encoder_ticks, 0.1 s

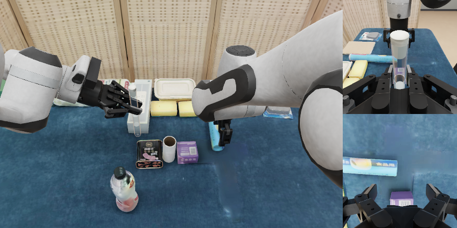R joints 10 14 2 -130 -1 143 50, 525 -134 129, 0 0 -100, -99 -14 0, 85. L joints -3 -1 12 -138 -68 110 87, 485 131 275, 12 -87 -48, -99 -14 1, 20. Camera -9 -3 799, 67 4 -74, 8 -100 2
2162,2202,2076,571,2039,3678,2615,85,2012,2031,2187,480,1276,3298,3039,20

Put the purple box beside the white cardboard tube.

2155,2196,2074,570,2042,3673,2603,85,1969,2031,2142,479,1221,3361,3024,0
